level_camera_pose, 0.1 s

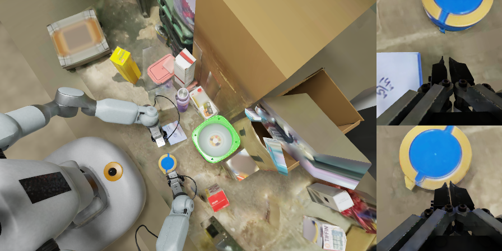R -79 1306 -58, -21 83 51, 92 0 38, 4. L -137 1306 96, 17 89 -41, -93 0 -38, 6. Camera 1361, 1 99 16, 100 -1 0
R480826236479583551592500538004 L466827274517589459407500462006

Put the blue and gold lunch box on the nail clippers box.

R479827228480583551593500536004 L464827266518589457407501463006
